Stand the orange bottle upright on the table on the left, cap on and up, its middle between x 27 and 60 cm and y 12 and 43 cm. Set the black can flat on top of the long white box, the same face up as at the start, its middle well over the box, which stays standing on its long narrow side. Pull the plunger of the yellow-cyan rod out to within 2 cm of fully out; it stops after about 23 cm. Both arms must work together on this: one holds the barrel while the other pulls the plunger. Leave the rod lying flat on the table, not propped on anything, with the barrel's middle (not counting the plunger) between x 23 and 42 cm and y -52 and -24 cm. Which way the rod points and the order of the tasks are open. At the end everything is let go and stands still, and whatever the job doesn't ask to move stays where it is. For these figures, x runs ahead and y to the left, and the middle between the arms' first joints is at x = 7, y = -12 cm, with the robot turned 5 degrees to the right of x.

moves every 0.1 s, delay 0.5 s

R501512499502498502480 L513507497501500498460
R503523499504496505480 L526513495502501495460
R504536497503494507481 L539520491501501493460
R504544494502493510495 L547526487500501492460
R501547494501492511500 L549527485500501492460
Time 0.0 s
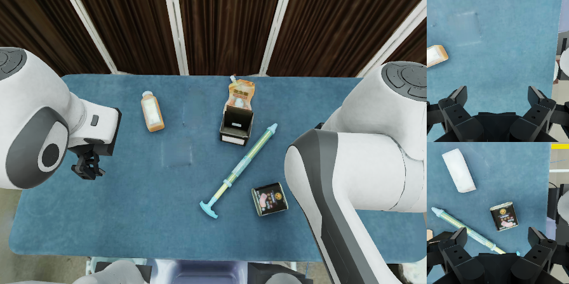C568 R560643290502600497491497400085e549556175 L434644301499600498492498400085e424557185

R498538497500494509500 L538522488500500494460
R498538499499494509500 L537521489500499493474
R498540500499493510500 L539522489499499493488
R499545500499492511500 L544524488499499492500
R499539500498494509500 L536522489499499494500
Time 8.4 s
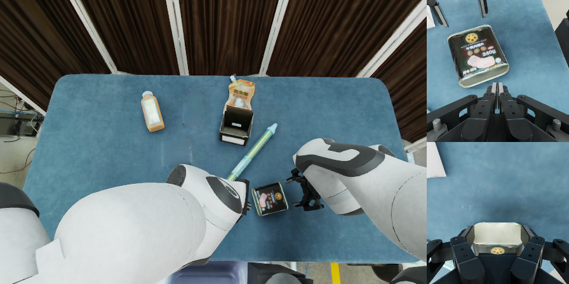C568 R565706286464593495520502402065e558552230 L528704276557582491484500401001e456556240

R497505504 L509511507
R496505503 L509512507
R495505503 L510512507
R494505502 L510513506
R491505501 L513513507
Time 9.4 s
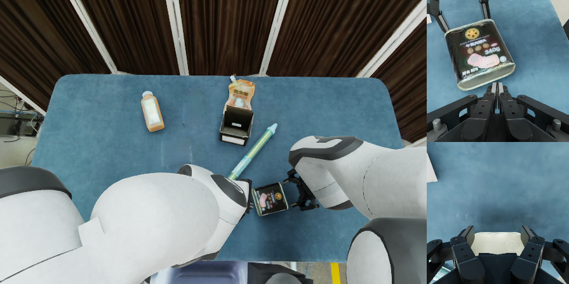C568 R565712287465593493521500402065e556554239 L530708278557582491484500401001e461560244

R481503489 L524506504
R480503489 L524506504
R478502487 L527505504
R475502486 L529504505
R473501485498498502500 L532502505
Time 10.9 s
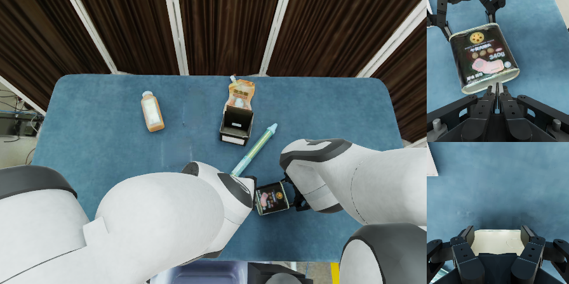C568 R563713287470595496520502402065e554554239 L533707280556583492485500401001e462560244

R486500492497499502500 L517501502
R492500495498499501500 L510500501
R497500498498500500500 L504500500
R500500500 L500500500500500500499
R504499500 L497501499
R507499501 L494501498
R509498501 L492502497
R507498502 L493501498
R504497501497498502500 L495503498
R501495499497497503500 L498506499500501498499
R500494498497496504500 L499508499
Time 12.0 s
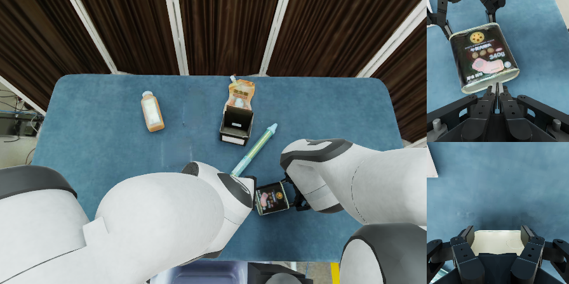C568 R563713287470595496519502402065e554554239 L533707279556583492485500401001e462560244

R500494499497497503500 L500508500
R500495499498498502500 L500507501
R500496500 L501507501
R499496500 L502507501
R499496499 L502507501
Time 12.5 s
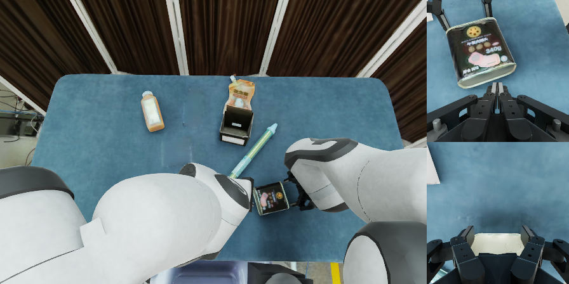C568 R565712287469595495521501402065e555554239 L531708278555583491485499401001e461560244

R499496499 L501507501
R499496500 L501507501
R499497501 L501507501
R499497501 L501507501
L502505501
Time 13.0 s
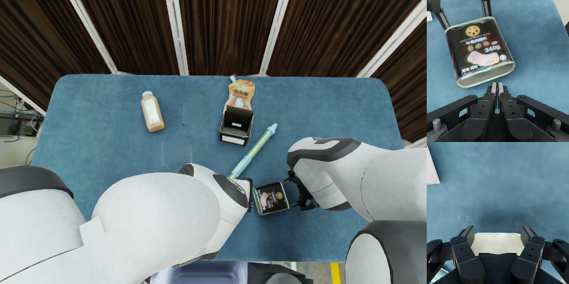C568 R566712287468594493522501402065e556554239 L530708278556582491485499401001e461560244

L503503502
L503501503
L503499503
L502499502
hold
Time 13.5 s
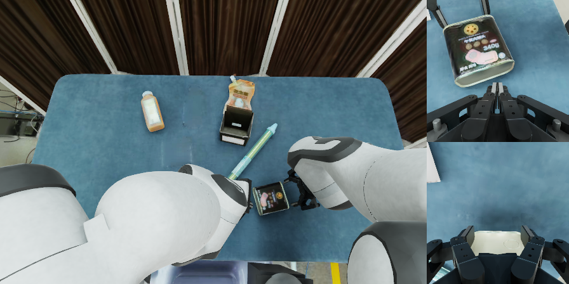C568 R565711287467594492523500403065e556554238 L530710278556582491484500401001e462560245

hold
hold
hold
hold
hold
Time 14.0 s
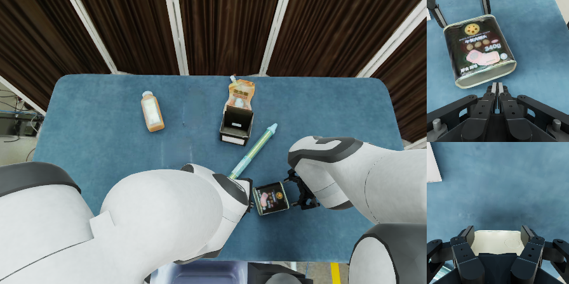C568 R565711287467594492523500403065e556554238 L531710278557582491484500401001e463561245

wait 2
R497500499 L502500500
R494500498 L506500501
R490500498 L509500502
R487500498 L512500503
R484499497 L515498502
R482499496 L517496501
R482499495 L518495500
R479499493 L520493500
R477500492 L523492501
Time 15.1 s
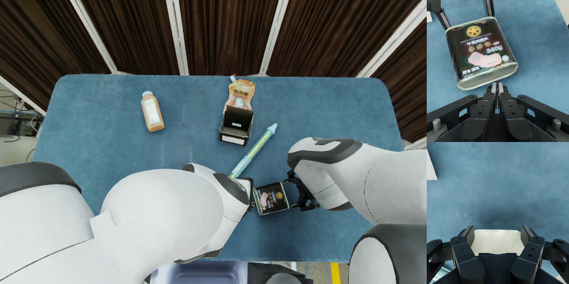C568 R565711286467594491523499403065e556554238 L532710279557582491484500401001e463561245

R476500492 L522492502
R474500491 L525490502
R471500489 L527489503
R469500488500499503500 L530488503
R467500487499499503500 L531487504
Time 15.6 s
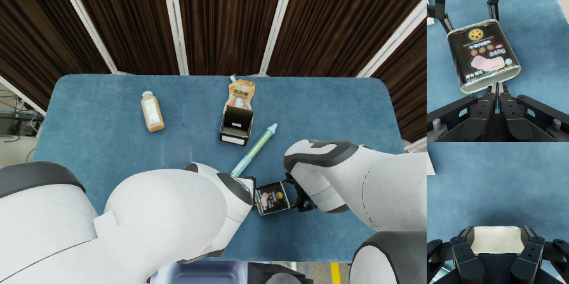C568 R563711285468594492522499402065e556553237 L533709280556582492485500401001e464561245

R467500487499499504500 L531487503
R467500487499498504500 L531487503
R467500488498498504500 L531487503500501497499
R467500488498498504500 L531487503500501497499
R467500488498498504500 L531487503500501497499
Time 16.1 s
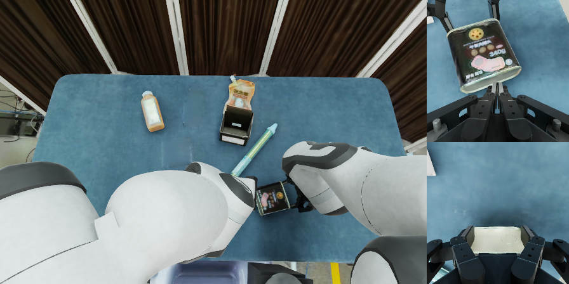C568 R564711285470595494521500402065e555553236 L534709280555583492485500401001e464561245

R467500488498498504500 L531487503500501497499
R467500488498498504500 L531487503500501497499
R467500488498498504500 L531487503500501497499
R467490488498498504500 L531477503500501497499
R468481488498498504500 L531468503500501497499
R469470488498497505500 L531456502500501496499
R470462489499497505500 L532445501500501495499
R470457488499498507500 L531435500501501494499
R469455486499498507500 L529429498501501494499
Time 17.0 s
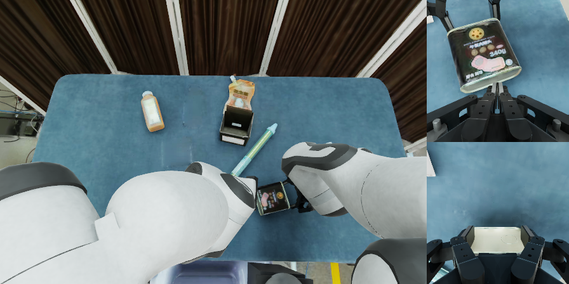C568 R564711285470595494520500402065e556553234 L534709280554584492485500401001e464561245

R469460484498498507500 L528430496501501493499
R469466484498497507500 L528433494501501493499
R469479483497497506500 L527445493501501493499
R469490483496497505500 L527455493500501494499
R469498483496497504500 L528462493500501494499
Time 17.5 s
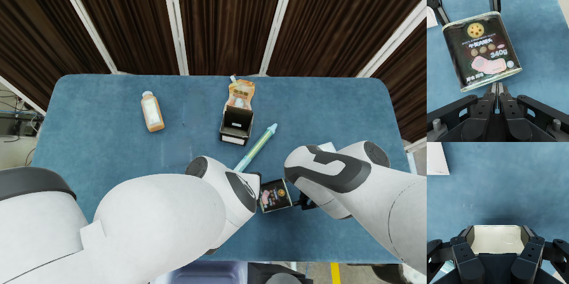C568 R564702287472596494520500402065e558550224 L534704281552585491485498401001e461559243

R470502484495497504500 L528466493500502494499
R471503484495497504500 L529467494500502494499
R471502485495497504500 L530466494500502494499
R471502485495497504500 L530466495500502494499
R472502485495497504500 L530466495500502494499
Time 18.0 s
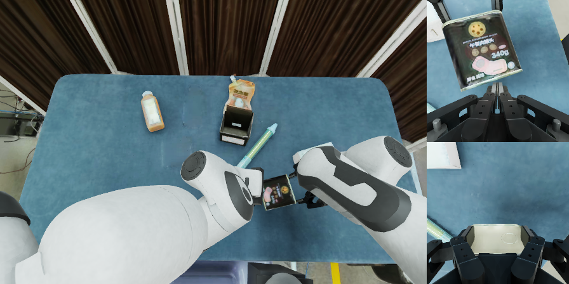C568 R564691287470595497520503402065e560549208 L534695282552585492486500401001e454555237

R477501490495499504500 L534465499500504494499
R482500494496500504500 L538463503500505494499
R491499501496503504500 L545461509499508493499
R497498508496505504500 L551460516499509493499
R503497514496507504500 L556461521499511493499
R506498519495508504500 L559464524498511493499
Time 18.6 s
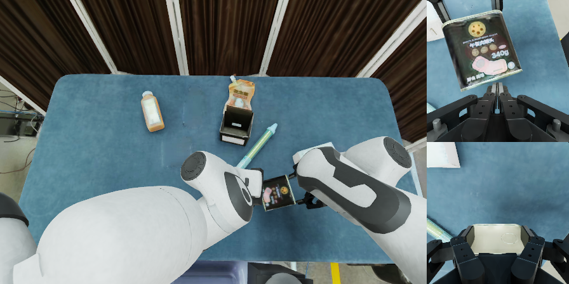C568 R564691286469595497520503402065e560549208 L534695281552585492486499401001e454555237

R507500521495509504500 L560469524498512494499
R507503524494509504500 L560474523498512495499
R506504526494509504500 L560479524498512497499
R505504528495509505500 L559482524498512498499
R504503530496510505500 L560484524498512498499
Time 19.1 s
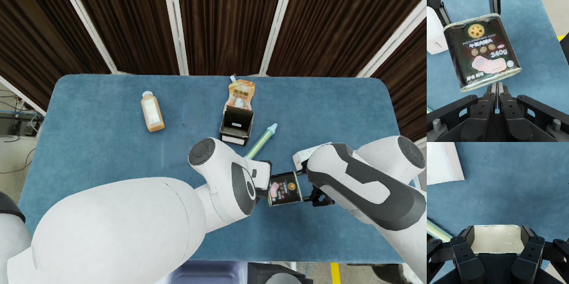C568 R570689289469595500512504401065e560549208 L539690286552585488477501403001e454555239

R504502531496510505500 L560484524498512498499
R503501532497510505500 L560485523498512498499
R503500534497510506500 L560485522498512498499
R502500535497510506500 L560485522498512499499
R502500537498510506500 L560485521498512499499
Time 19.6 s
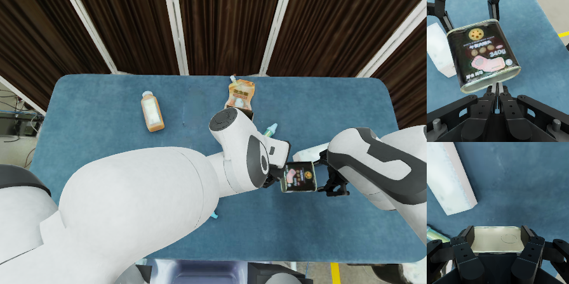C568 R582688296470595503499503400065e561549214 L551686297552583481463501407001e459559245

R501500539498510506500 L561485520498512499499
R499500538498509506500 L559486518498511499499
R492501533499506506500 L551487509497508499499
R488502532499505506500 L548488505498507500499
R485503531499505507500 L544488502498506500499
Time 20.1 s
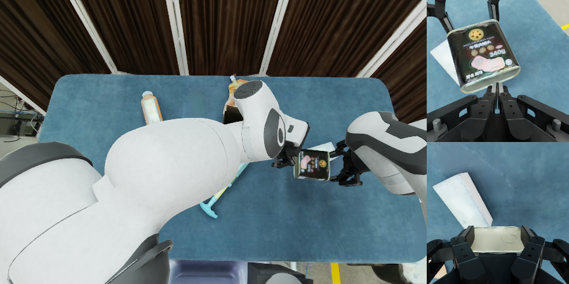C568 R594686303471596507485502401065e563550223 L563685308549583473450501413001e466567254

R482502530500505507500 L542487500498506500499
R480505529500504507500 L539489497498505500499
R477508527500502507500 L536492494498504500499
R474509525500501507500 L533494491498503500499
R472509524500501507500 L531493489498502500499
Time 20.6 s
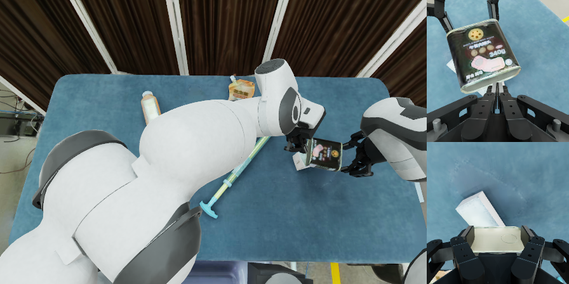C568 R603686309473596509475502403065e564552230 L574685318546583468441501419001e473576262

R471510523501500506500 L529493487
R470510523501499506500 L528492486
R469511523501499506500 L527492485
R469509523502498506500 L527489485
R469508523502498506500 L527487485
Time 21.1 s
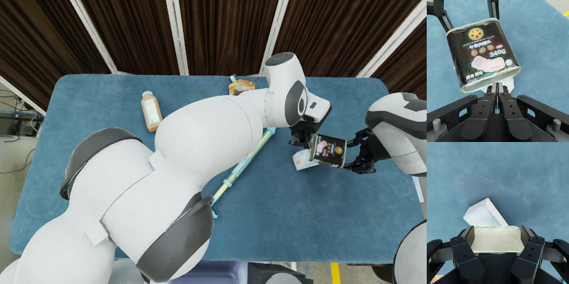C568 R607687311473596510469501405065e564554234 L578687322544583465437501422001e476583265

R469506523502497506500 L527484485
R470504523503497505500 L527483485
R469504523503497505500 L527482484
R469504523503497505500 L527482484
R469504523503497505500 L527482484
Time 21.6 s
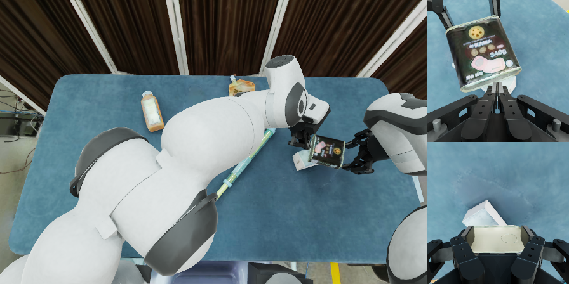C568 R607690311472596509467499406065e564555237 L578690322543583465437500422001e477585267

R469504523503497505500 L527482484
R469504523503497505500 L527482484
R468508524503497505500 L525485485
R467512526503497505500 L524488486
R467512526503497505500 L524488486
R467514526502497505500 L525489486
R468514527502497505500 L526489487
R469514527503497505500 L526489487500502498499
R469514528503497505500 L527488487500502498499
R469514528503497504500 L527488487500502497499
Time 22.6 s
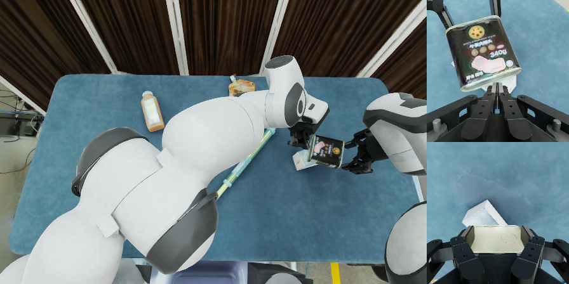C568 R607691312472595509467499406065e564555238 L578691323543583465437499422001e478586267

R469514527503497504500 L527488487500502497499
R470512526503497504500 L528486486500503497499
R471509525503498504500 L529483485500503497499
R472507524503498504500 L530481484500503497499
R472506524503498504500 L530480484500502497499
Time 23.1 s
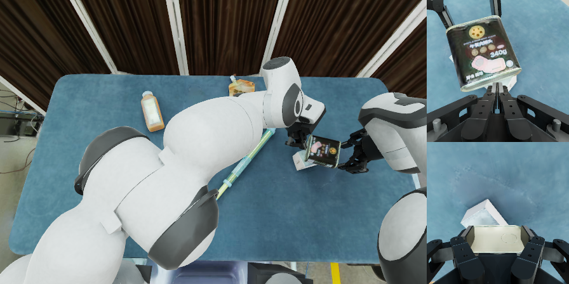C568 R606693313471595509467499405065e564556241 L577694324543583464438498422001e478587268

R471506524503498505500 L530480483500502497499
R471506524503498505500 L529480483500502497499
R471506523503498505500 L529481483499502497499
R471506523503497504500 L529481483499502497499
R472509522503497504500 L530482482499502497499
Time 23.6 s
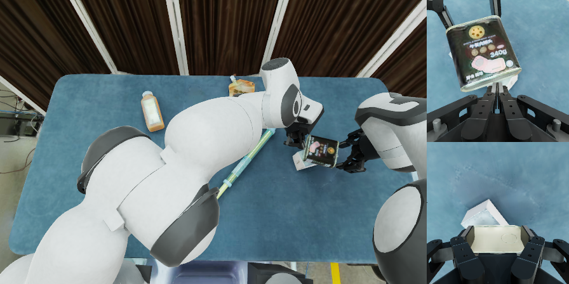C568 R605695314471595508468499405065e564557243 L576695324543583465438498422001e478588269

R472511521503497504500 L531484482499502497499
R472514520503497505500 L531486482499502497499
R472516519503498504500 L532487482499502497499
R472516519502498504500 L532488483500502497499
R473516519502498504500 L533488483500502497499
R472514519502497504500 L532487483500502497499
R471512520503497504500 L532486483500502497499
R471510520503497504500 L531486484500502497499
R471509520503497505500 L531486484500502497499
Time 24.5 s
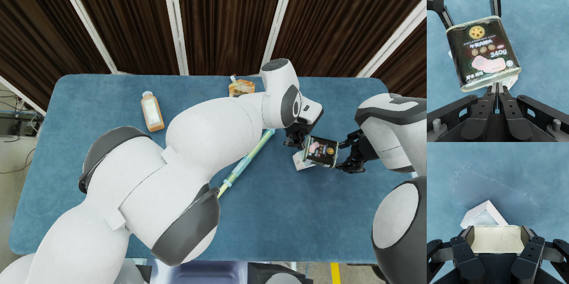C568 R605696314471595509468499405065e565557244 L576696324542583464438498422001e478589269

R471508520503497505500 L531486484500502497499
R471508520503497505500 L531486484500502497499
R470508520502497504500 L531486484500502497499
R470508520502497504500 L531486484500502497499
R478506515502498503500 L523489488500502497499
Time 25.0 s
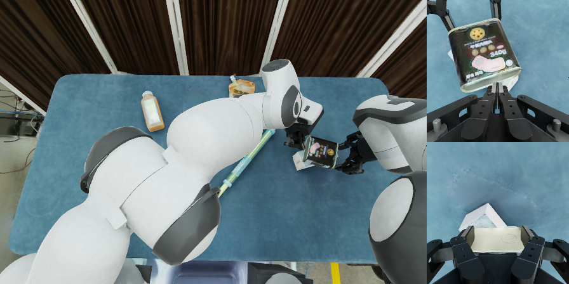C568 R606698314471595509467499406065e565558245 L577697324542583464438498422001e478589269

R485504510502498502500 L515493492501501498499
R493502505501499501500 L508496495
R500500500501500500500 L500500499501500499499
L494499501
L488498502
R504500500 L485488502
R509499499 L485477501
R513490498 L484458498
